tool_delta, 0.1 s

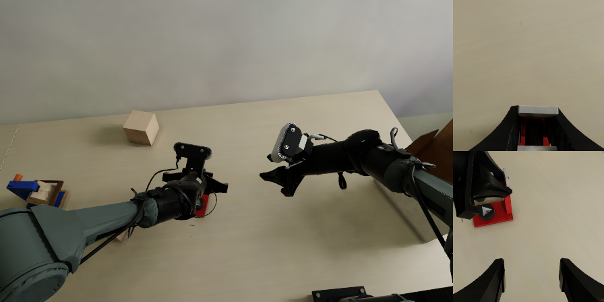R 103 532 322, -65 71 29, 40 -1 92, 49. L -71 620 348, 6 76 65, 98 7 -17, 24. Camera 723, 0 82 57, 100 0 0

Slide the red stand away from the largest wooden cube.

R500500500500500500501 L493511501494499496485
